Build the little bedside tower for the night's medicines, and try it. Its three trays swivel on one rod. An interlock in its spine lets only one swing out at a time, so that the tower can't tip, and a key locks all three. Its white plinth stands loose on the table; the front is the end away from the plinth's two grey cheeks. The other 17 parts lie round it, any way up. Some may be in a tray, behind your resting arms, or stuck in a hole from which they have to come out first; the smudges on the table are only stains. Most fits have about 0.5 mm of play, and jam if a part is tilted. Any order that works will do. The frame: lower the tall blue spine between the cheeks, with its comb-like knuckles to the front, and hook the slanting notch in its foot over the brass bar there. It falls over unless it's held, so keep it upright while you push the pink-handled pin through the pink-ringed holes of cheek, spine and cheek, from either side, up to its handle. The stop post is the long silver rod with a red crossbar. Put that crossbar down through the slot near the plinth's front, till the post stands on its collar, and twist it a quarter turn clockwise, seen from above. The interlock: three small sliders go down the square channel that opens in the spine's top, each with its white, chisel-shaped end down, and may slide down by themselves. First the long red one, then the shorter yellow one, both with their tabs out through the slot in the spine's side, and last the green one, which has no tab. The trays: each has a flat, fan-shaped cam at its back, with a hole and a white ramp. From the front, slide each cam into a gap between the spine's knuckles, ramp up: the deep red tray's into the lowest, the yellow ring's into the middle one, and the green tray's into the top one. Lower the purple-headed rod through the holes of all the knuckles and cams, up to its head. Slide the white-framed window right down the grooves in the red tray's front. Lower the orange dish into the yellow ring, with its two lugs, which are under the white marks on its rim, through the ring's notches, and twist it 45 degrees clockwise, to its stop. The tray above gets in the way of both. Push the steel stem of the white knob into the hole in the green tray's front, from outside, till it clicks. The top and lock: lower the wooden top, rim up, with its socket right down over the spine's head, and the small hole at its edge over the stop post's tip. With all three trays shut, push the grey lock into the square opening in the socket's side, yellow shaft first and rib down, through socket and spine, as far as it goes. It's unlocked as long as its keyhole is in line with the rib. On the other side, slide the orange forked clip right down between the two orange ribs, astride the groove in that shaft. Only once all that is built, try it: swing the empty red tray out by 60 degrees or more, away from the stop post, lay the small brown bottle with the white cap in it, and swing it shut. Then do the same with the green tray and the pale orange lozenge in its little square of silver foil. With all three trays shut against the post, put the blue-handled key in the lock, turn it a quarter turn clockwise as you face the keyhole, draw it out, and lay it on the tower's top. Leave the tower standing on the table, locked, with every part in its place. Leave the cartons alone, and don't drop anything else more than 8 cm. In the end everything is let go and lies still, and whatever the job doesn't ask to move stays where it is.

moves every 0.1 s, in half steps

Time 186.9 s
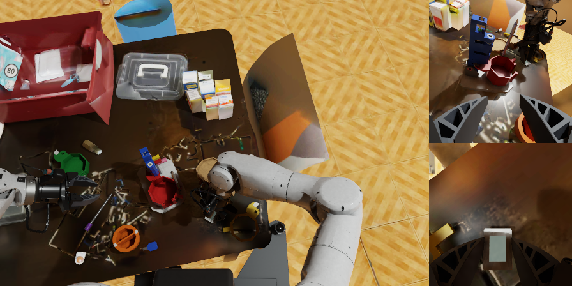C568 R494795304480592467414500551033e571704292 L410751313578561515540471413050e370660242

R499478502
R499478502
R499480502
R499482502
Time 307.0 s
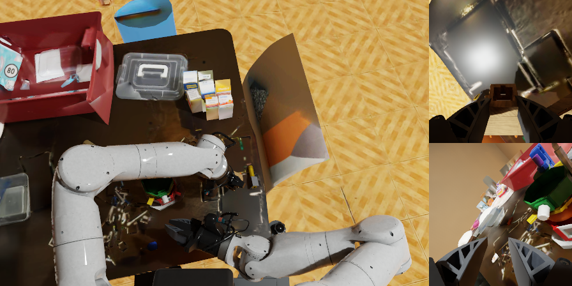C568 R463753287409515537536574557027e595708270 L509779326526597499415523546035e427674302

L486470544507474504490e507462498
L480460557509468507490e509452496
L474450563509462507490e512442493
L465440571510456507490e512434489
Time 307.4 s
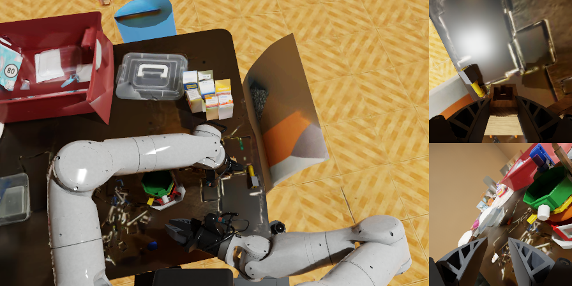C568 R463753287409515537536574557027e595708270 L505771337521597510405519523035e429665301

L455432572512450510490e513430485
L445424570511446512490e514426481
L438418564511442512490e513424475
L434414556510440509490e515426471
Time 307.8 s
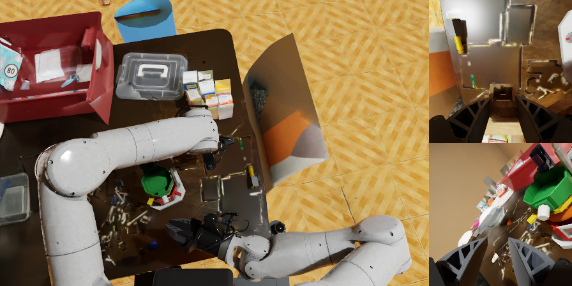C568 R463753287409515537536574557027e595708270 L493756349507597522402511483035e431651297

L434414544508442509490e514428466
L432414535508442509490e514434465
L438416520507446506490e512440464
L447422510505450505490e510446465
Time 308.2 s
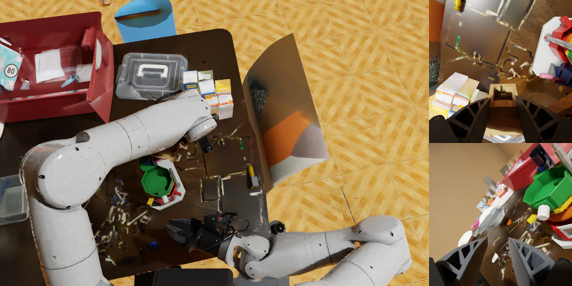C568 R463753287409515537536574557027e595708270 L480740354493597525417508444034e434638291

L455432504503456503490e511456468
L465444498503464503490e508464471
L473458499503474503490e506472479
L488474499502486501490e504484487
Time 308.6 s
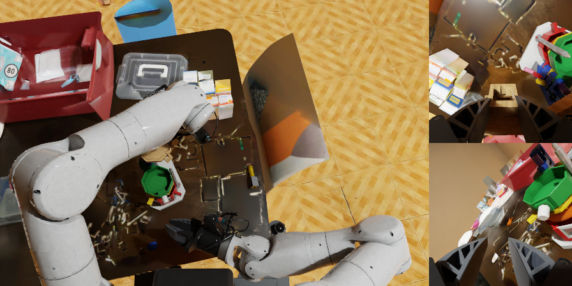C568 R463753287409515537536574557027e595708270 L474731353486596523432508427034e435632286

L494488500e502492494
L498496499
hold
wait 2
L494504498498494499490e502500501
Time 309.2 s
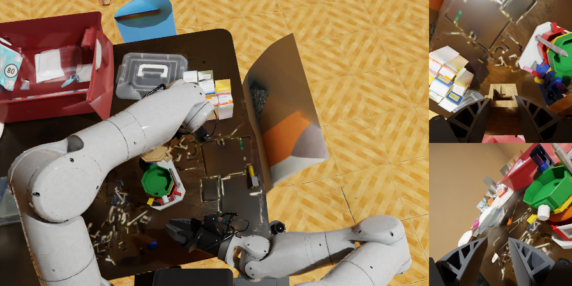C568 R463753287409515537536574557027e595708270 L473730353485596523434508425034e435631285

L482512497496482499490e506502502
L468522497494466498490e509504505
L454530493494452498490e513506506
L443534490494442500490e517506507
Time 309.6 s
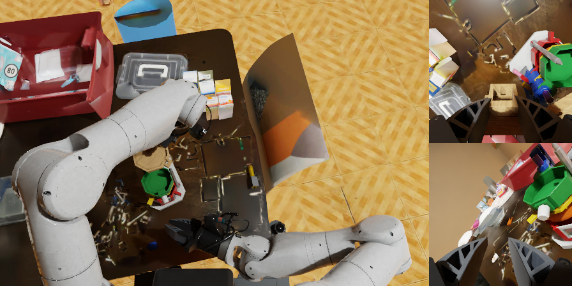C568 R463753287409515537536574557027e595708270 L466735352482597514458506409034e438632286

L437532488494434500490e521508506
L435528488493430502490e523508507
L437522488495430503490e523510508
L443516488496432505490e521510506
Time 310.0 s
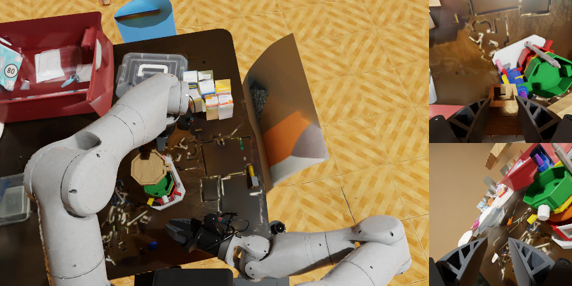C568 R463753287409515537536574557027e595708270 L454740348478597499509501400034e442633287

L449510488498440506490e519508505
L462506489499450504490e515506504
L471504494499462504490e512506503
L484502499499478502490e510506503
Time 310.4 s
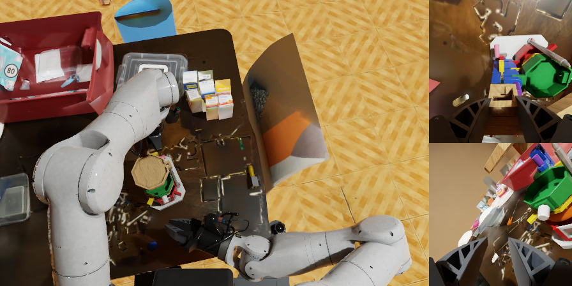C568 R463753287409515537536574557027e595708270 L447741346477597490541501409034e445634288

L494502500500492500490e504502501
hold
hold
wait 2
L502506501e503504503
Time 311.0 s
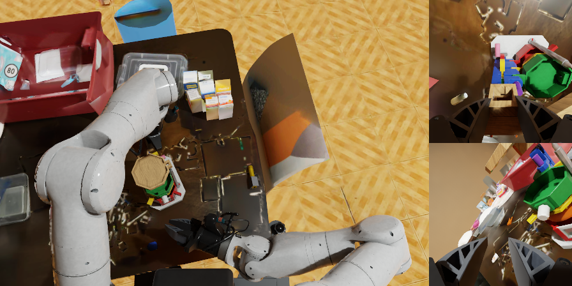C568 R463753287409515537536574557027e595708270 L446741346477597490543501410034e445635288

L504518501499502504490e506512508
L505520504e507516510
L506512502e504510507
L502504501
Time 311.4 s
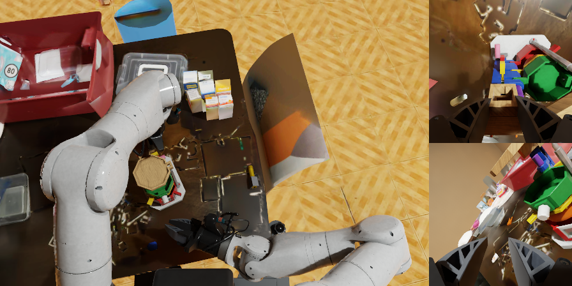C568 R463753287409515537536574557027e595708270 L447744346475596490542501409034e446637290

hold
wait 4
L500502500
L500504500
L500506500e517500499
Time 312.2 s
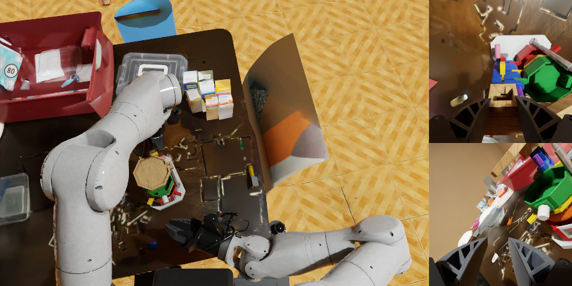C568 R463753287409515537536574557027e595708270 L447744346476596490542501409034e446637290

L502506501e521500498
L500502500
L500502500
hold
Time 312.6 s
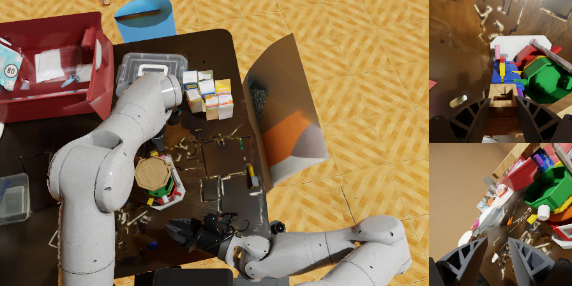C568 R463753287409515537536574557027e595708270 L447745346475596490542501409034e448637289

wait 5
L500504500
L500508500
L500508500
L500508500
